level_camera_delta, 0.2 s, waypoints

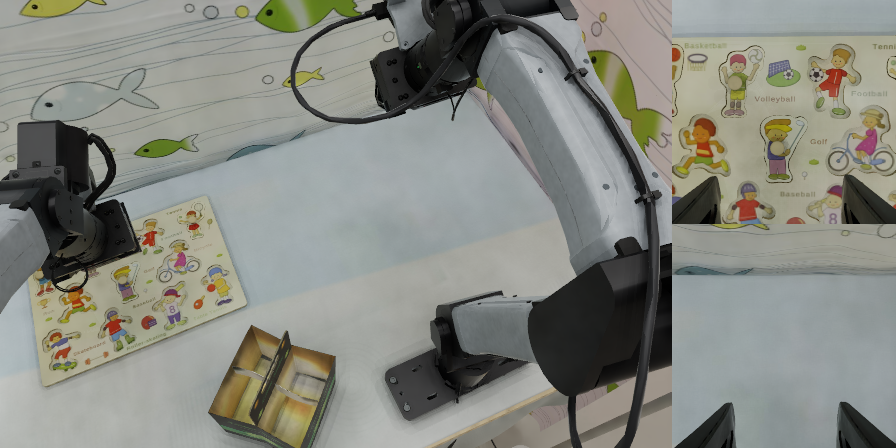R 80 451 479, -23 83 51, 91 0 41, 51. L -309 594 335, -19 91 36, 90 1 43, 59. Camera 709, 0 85 53, 100 0 0

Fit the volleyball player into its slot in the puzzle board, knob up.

done
